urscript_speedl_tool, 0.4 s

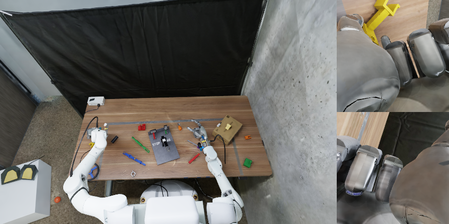R 143 1276 735, -91 -2 41, -37 -41 -83, 95, tips -55 -115 232, -54 -227 230, -13 -144 130, 6 -146 130, 25 -150 123. L -557 1304 635, -26 93 -26, -65 3 76, 39, tips -38 140 236, -38 187 236, -12 143 138, 9 144 134, 28 149 125. Camera 1391, -1 83 56, 100 2 0

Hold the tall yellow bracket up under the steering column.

speedl(in_tool([0.000, 0.000, 0.000, 0.00, 0.00, 0.00]), a=5) # right
rq_move(0) # right
set_thumb([0.000, 0.000, 0.000]) # right
set_index([0.000, 0.000, 0.000]) # right
set_middle([0.000, 0.000, 0.000]) # right
set_ring([0.000, 0.000, 0.000]) # right
set_little([0.000, 0.000, 0.000]) # right
speedl(in_tool([0.017, 0.014, 0.034, -0.04, 0.18, 0.00]), a=5) # left
rq_move(152) # left
set_thumb([0.000, 0.000, 0.000]) # left
set_index([0.000, 0.000, 0.000]) # left
set_middle([0.000, 0.000, 0.000]) # left
set_ring([0.000, 0.000, 0.000]) # left
set_little([0.000, 0.000, 0.000]) # left
